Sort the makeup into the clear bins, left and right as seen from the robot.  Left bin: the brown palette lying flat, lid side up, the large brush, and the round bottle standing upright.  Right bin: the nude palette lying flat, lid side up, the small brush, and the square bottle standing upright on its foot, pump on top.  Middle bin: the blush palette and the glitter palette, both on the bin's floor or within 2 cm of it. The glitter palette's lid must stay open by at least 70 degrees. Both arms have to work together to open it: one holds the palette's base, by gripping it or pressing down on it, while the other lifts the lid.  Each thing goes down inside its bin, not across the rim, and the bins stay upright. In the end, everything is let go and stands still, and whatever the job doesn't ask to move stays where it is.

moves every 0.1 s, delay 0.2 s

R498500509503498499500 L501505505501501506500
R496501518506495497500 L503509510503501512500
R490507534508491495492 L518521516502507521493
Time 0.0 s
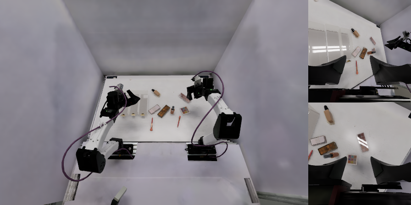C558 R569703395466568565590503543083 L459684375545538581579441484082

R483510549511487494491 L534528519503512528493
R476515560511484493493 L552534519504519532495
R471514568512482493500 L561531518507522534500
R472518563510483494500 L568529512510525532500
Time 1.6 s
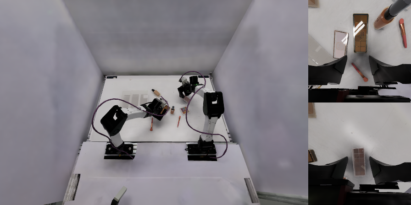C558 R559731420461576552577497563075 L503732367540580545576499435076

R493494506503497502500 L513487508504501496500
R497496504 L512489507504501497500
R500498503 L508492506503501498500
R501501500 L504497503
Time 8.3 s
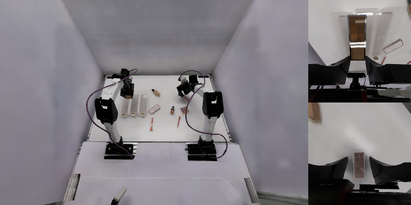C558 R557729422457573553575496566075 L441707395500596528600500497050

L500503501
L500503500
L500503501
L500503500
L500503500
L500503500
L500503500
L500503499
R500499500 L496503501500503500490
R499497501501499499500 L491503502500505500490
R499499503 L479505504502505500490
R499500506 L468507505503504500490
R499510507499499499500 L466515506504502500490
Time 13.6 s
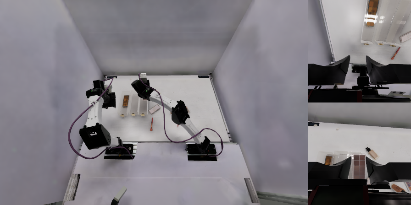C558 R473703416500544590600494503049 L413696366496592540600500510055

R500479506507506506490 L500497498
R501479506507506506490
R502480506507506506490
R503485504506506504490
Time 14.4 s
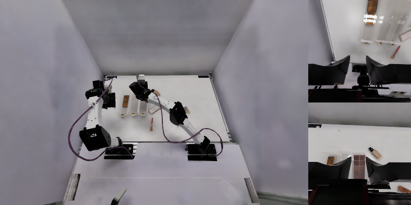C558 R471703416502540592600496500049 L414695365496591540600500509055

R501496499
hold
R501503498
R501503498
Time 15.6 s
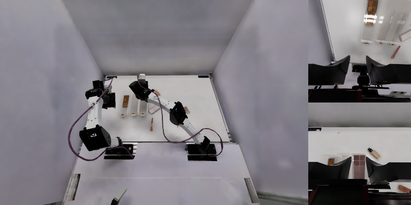C558 R472701416504539592600497497049 L414695365496591540600500509055

R498501500
R499501500
R499502500
R499503500
R499503500
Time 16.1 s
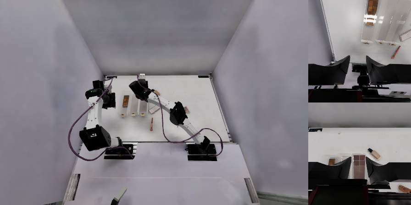C558 R471701417504538592600498497049 L414695365496591540600500509055

R495502503503499504490
R491500507505500507490
R490513507506500508490
R490519506506500508490
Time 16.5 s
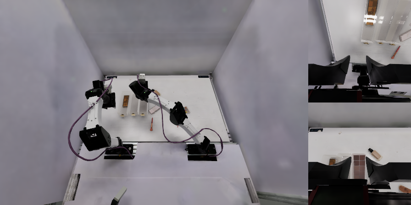C558 R471702417503538592600499498049 L414694365496591541600500509055

R495535503504500505490
R499538499502500502490
R500531498502500501490
R500526498501500500490
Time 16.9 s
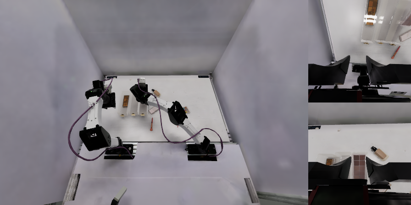C558 R469711418502537593600501498049 L414694365496591541600500509055

R501519497500500499490
R502517496499500498490
R503516496
R502514496
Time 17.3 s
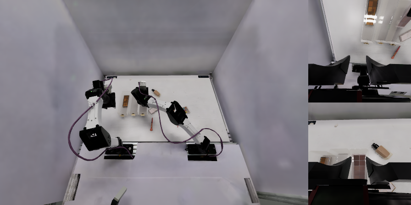C558 R470720417502538593600500498049 L414694365496591541600500509055

R501512496499500498514
R501510497499500499508
R501510497499500499507
R501510497
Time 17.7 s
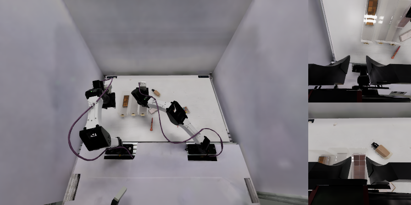C558 R471721417502538592600499498054 L414694365496591541600500509055

R501510497
R501508497
R500506498
R500498498500500500500
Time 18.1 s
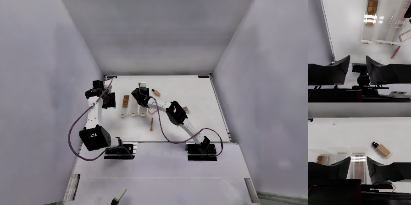C558 R471722417502538592600499498057 L414694365496591541600500509055

R500490499501500501500
R500471499503500504500
R500452499505501508500
R506434494506502511500
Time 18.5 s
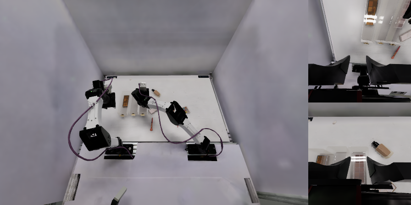C558 R471723416502538592600499498057 L414694365496591541600500509055

R512416489506503515500
R529409475504504517483 L507503501501498500500
R542410463501505518483 L514505501502497501500
R557430451498506515488 L533511503507490500485
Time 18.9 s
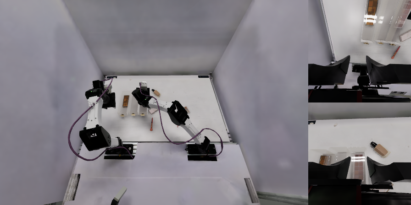C558 R473716414502538593600503497055 L414694365496591541600500509055

R562447447496506513500 L549517503512484500485
R566470444494505510500 L571524496514485497489
R568485443493505509500 L582525495516487495500
R568497442493505508500 L588527494517491492500
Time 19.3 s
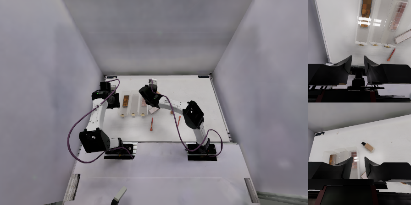C558 R489697401502539592598515491041 L425698366496589545599499512041

R567501443494505508500 L589528494516494490500
R564508446495505509500 L589528493516496488500
R562514449495505509500 L591525494516498485500
R560525451495505509500 L589529489513501486500
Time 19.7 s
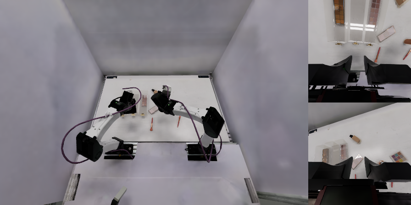C558 R511698383505545589597519485041 L455706361504583556599491507040

R560532451495506508500 L586536484510504487500
R555540456495506508500 L560544482504505495500
R550543461496506508500 L536549481500505501500
R537544472496505506500 L507542487498502507500
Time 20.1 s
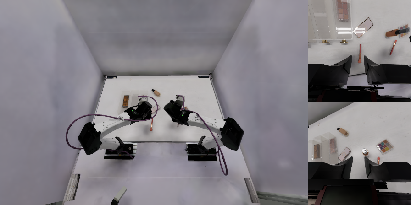C558 R531708367506550587595524479041 L484715354520577561598480494040

R526542480496505504500 L490536489497500511500
R515531490496504500500 L487523492498499509500
R509523495496503497500 L488515494500499507500
R504512499497502498500 L488511495501499506500
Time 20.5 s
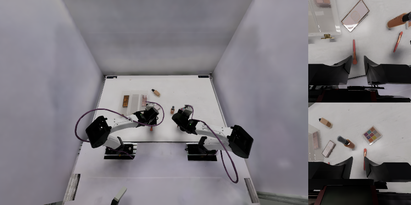C558 R544722357509554583594524475041 L490726350520580557598482490040

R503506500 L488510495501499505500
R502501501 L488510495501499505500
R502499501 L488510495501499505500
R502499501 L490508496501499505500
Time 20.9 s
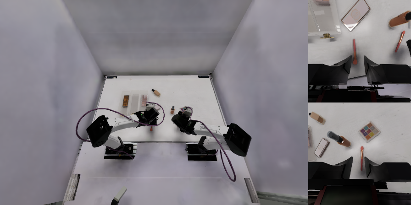C558 R546728356512557581594520472041 L490727350519581556598483490040

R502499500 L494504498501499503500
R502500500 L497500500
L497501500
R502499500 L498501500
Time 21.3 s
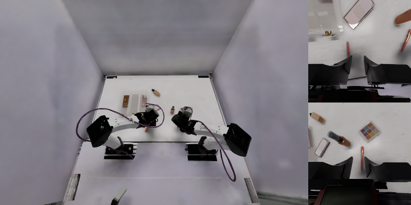C558 R546728356511557581594521472041 L488730349516581557599488490040

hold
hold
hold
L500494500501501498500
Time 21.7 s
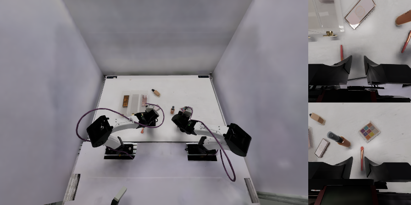C558 R546728356512557581594521472041 L487730349515581557599488491040

L501488500503503496500
L490485496505506494500
L480483493508509493500
L466493489507509495500
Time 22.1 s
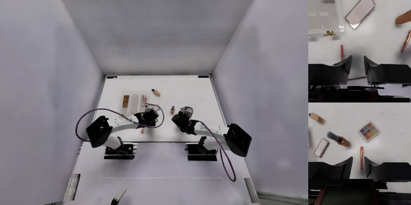C558 R546728356512557581594521472041 L487729348516580558599487491040

L460502488506509498500
L467508491503505499500
L475510494501502499500
L490505498
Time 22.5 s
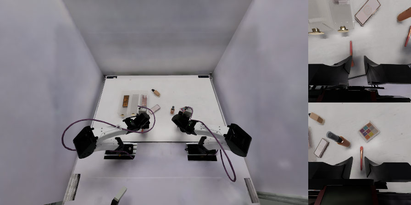C558 R546728356512557581594521472041 L475728344521575562598484485040

L498502500
L504499500500503499500
L505498501500503499500
L505498501500503499500
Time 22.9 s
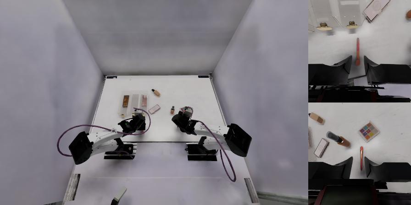C558 R546728356512557581594521472041 L469730343520575563598484487040

L504498501500503499500
L504498501500503499500
L504498501
L504498502
L503498502
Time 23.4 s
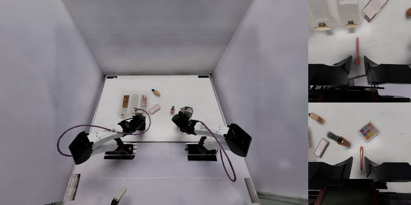C558 R546728356512557581594521472041 L470730343522576562598485485040

L502498502
L501498501
L501498501
hold
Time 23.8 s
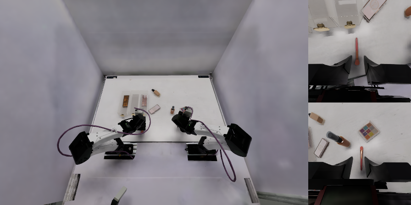C558 R546728356512557581594521472041 L470730343523575562597484483040

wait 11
R500503500500500499500 L500501502500500501500
R499505500499500499500 L501503502499500502500
R499512500497501496500 L501510503496500506500
R499519500494501493500 L501516503494500509500
R499525500492501491500 L501520503492500511500
R500527500492501490500 L499522502492500512500
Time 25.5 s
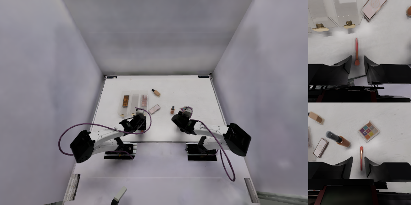C558 R546729356513558580594518471041 L471731343521578560598487484040

R500527498492501491500 L499520502493500510500
R500526497493500491500 L498520501493501510500
R500520497495500493500 L497516500495501508500
R501514498496500495500 L497511500496501506500
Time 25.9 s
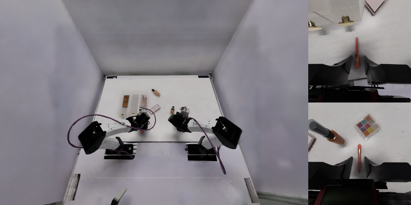C558 R546736356520563575595505470041 L471738344511585552599496485040

R500508498 L496507499498501504500
R501507498 L494507497498500503500
R502507497498500499473 L493507496498500503473
R502507497498500499473 L493507496498500503473
